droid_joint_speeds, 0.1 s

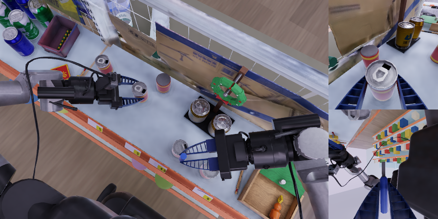R joints -75 -59 58 -84 -156 84 1, 279 -10 219, -55 76 -34, -81 -58 0, 15. L joints -60 99 -94 -108 41 -33 59, 410 234 72, 58 -74 -35, -79 -62 1, 52. Camera 201 4 843, 25 15 -96, 52 -85 0

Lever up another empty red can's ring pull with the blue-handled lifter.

[0.00, 0.00, 0.00, 0.00, 0.00, 0.00, 0.00, 1.00, -0.40, 0.06, -0.15, -0.40, -0.45, 0.11, -0.25, 0.60]
